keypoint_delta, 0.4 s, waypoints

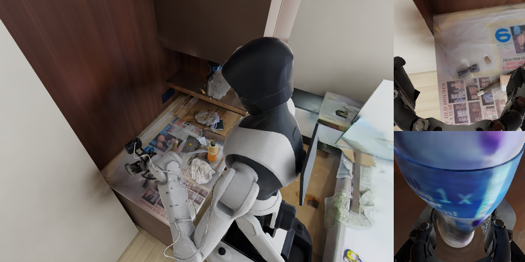R 120 787 1218, 2 21 98, 100 0 -2, 60. L -267 818 553, -64 57 51, 64 3 77, 120. Camera 1099, 0 74 67, 100 0 0

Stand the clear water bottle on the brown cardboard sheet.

R377493470457499476412498510
